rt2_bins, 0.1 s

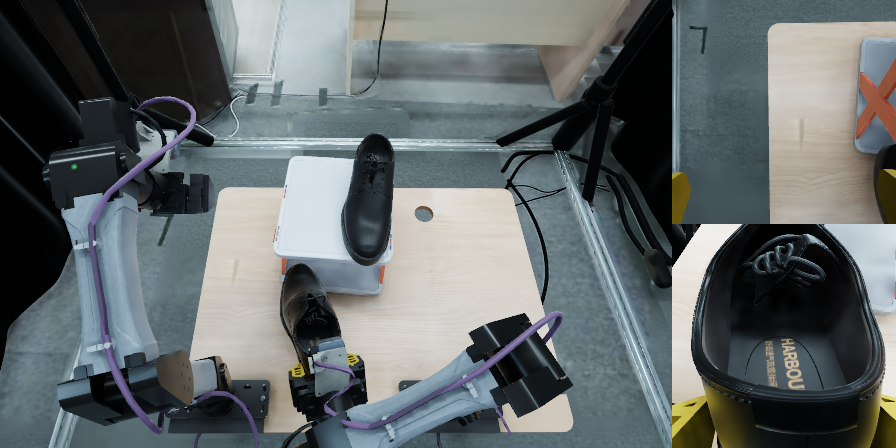R 39 20 159, 79 20 -58, 22 -97 -4, 70. L 281 278 321, 48 0 -88, 0 -100 1, 93. Camera -110 5 892, 51 -1 -86, 0 -100 1

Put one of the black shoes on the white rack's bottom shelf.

0 134 131 125 130 123 124 175 128 128 128 128 128 128 0
